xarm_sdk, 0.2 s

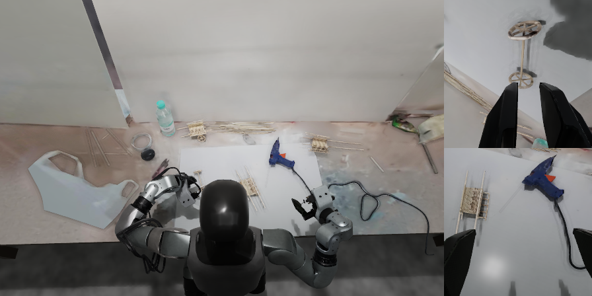R 174 -272 191, 74 34 -58, 40 -92 -2, 82. L 268 129 76, 38 -36 -85, -26 85 -47, 18. Camera -116 26 1069, 47 -1 -88, 1 -100 2
right.set_servo_cartesian([174.4, -271.8, 190.8, -177.8, -54.5, 22.0])
right.set_gripper_position(850)
left.set_servo_cartesian([268.1, 129.0, 75.5, -151.2, 13.5, -155.9])
left.set_gripper_position(184)

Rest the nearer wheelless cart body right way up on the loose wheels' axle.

right.set_servo_cartesian([175.2, -268.3, 187.4, -177.9, -54.5, 22.0])
left.set_servo_cartesian([270.5, 127.5, 78.1, -149.2, 13.5, -155.8])
left.set_gripper_position(243)
